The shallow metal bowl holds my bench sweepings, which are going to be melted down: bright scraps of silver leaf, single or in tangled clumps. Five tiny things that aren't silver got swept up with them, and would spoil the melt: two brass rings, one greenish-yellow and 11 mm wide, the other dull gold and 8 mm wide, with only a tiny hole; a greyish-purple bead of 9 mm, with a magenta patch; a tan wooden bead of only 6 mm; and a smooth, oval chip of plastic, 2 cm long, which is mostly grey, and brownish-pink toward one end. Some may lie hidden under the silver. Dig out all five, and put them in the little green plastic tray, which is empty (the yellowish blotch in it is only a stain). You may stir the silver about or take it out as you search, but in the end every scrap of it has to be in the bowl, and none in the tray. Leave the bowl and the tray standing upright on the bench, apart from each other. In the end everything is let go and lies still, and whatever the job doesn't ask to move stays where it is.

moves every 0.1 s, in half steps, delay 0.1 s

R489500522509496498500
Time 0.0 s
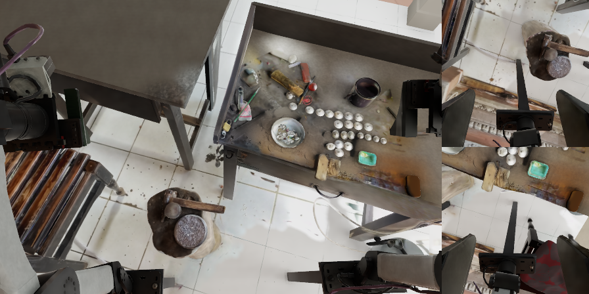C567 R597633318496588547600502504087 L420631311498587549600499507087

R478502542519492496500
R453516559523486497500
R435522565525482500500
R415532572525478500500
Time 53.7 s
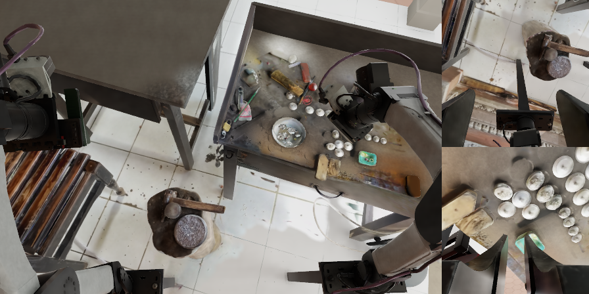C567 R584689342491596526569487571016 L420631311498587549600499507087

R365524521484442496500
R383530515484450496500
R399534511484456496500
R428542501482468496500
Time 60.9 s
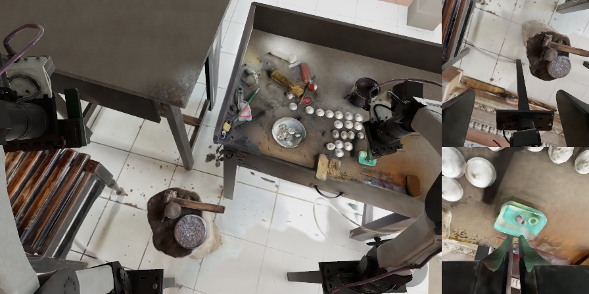C567 R608702331497599514599501514006 L420631311498587549600499507087

R509492513505502495500
R507494512505502497500
R508494510
R506494510
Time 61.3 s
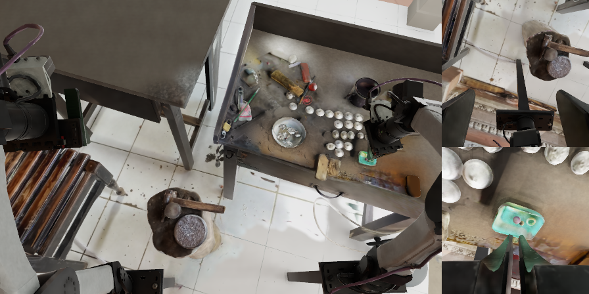C567 R609702331499599515599499513006 L420631311498587549600499507087

R504494507
R502494507
R501494506
R501496504
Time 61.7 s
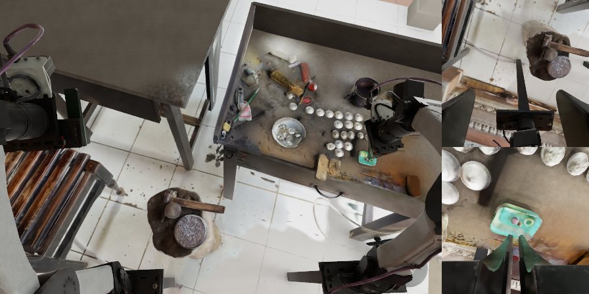C567 R609701332499599516599499513006 L420631311498587549600499507087

hold
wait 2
R506504499
R513510497498504501500
R515520497494504501500
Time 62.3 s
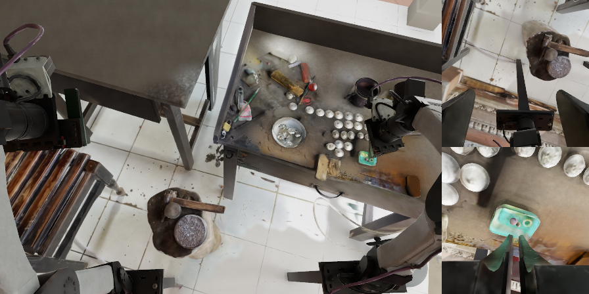C567 R610701332499599516599499512006 L420631311498587549600499507087

R511528498491502502500
R504530499491500502500
R501524496491500502500
R500514498496500501514
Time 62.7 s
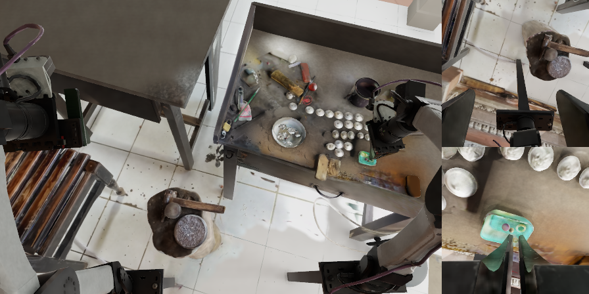C567 R612705332499599513599500510006 L420631311498587549600499507087

R500508498498500501511
R499506498498500501506
R499506496
R499506498
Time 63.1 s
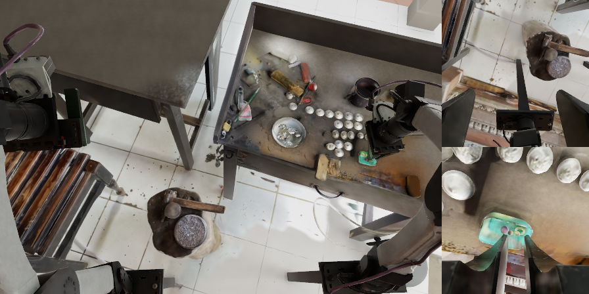C567 R612705332499599513600500510017 L420631311498587549600499507087

R499506498
R499484498504498499500
R497460495511498496500
R489424495521508497500
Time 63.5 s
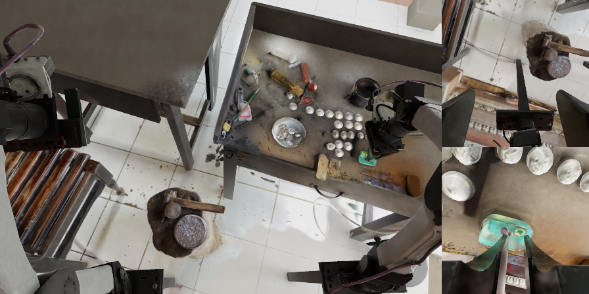C567 R612705332499599512600500510017 L420631311498587549600499507087

R479390493530520495500
R438400502525528500500
R399430509515532506500
R367472515499540514500
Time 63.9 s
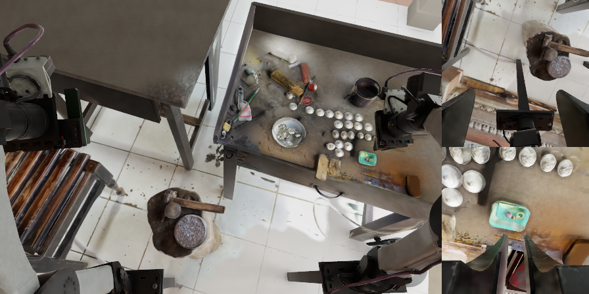C567 R609692335503596528600497500017 L420631311498587549600499507087

R360486518492550517500
R371492525490564516495
R376504522486572517495
R379514516484578515495
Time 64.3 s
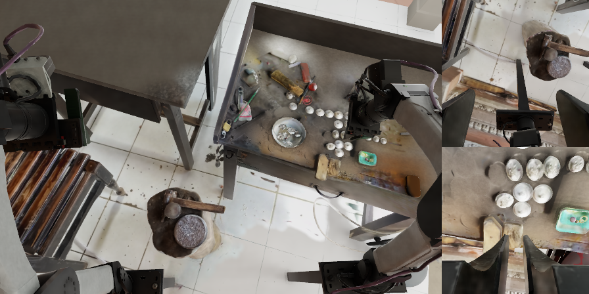C567 R587688342500596528598505481014 L420631311498587549600499507087

R381516517483580512495
R388518514485578511495
R396522514486576509495
R412528508485570505500
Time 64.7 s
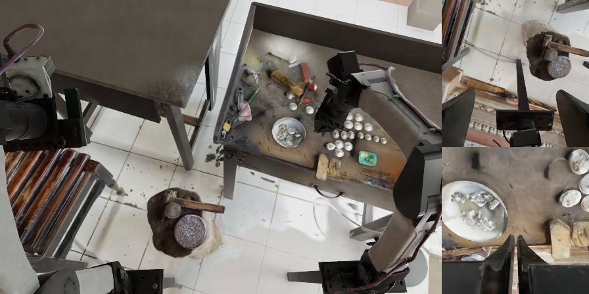C567 R567691349501597524585512449002 L420631311498587549600499507087

R423530504485564501500
R443538497484548498500
R462544489483534494500
R483542484483520492500
